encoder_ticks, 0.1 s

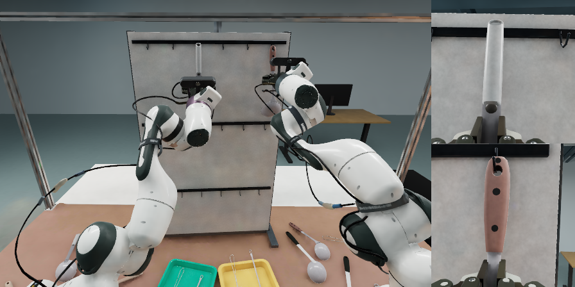R joints -84 -19 92 -70 -15 162 33, 666 -230 929, 100 8 6, 8 -100 0, 13. L joints 93 -61 -66 -63 -13 164 -52, 622 83 919, 92 6 39, 6 -100 0, 19. Camera -394 -2 1057, 92 1 -38, 2 -100 0
1092,1836,3089,1248,1883,3893,2420,13,3110,1349,1299,1335,1900,3915,1456,19

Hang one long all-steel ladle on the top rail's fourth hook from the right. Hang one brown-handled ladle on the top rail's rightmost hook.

1105,1810,3056,1218,1882,3930,2448,0,3117,1358,1288,1356,1899,3892,1458,0
